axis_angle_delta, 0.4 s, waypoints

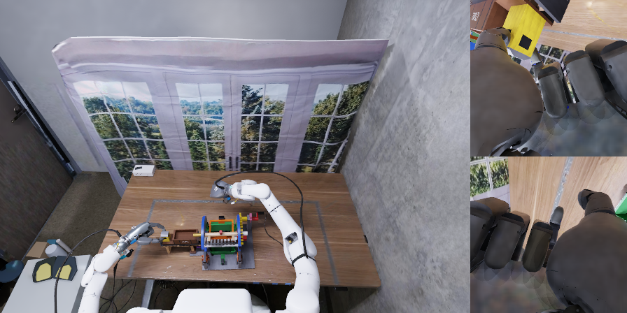R 636 38 212, 46 -19 -87, -54 -83 -11, 27, tips -72 -143 226, -69 -178 227, -35 -148 128, -15 -150 123, 1 -156 117. L 448 322 166, 2 -77 -63, 100 3 -1, 28, tips -57 152 219, -57 189 220, -27 155 120, -5 155 118, 13 161 109. Camera -129 -55 1312, 70 1 -71, 1 -100 -1

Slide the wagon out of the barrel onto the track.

right position: 0.0 0.0 0.0; rotation: 0.52 -0.74 0.43 0.8; gripper: 2.8; thumb: 0.0 0.0 0.0; index: 0.0 0.0 0.0; middle: 0.0 0.0 0.0
left position: 0.0 -0.1 0.0; rotation: 0.30 -0.27 -0.91 0.2; gripper: 4.5; thumb: -0.3 -0.7 0.2; index: -0.2 0.6 0.1; middle: 0.0 0.0 0.0; little: 0.0 0.0 0.0
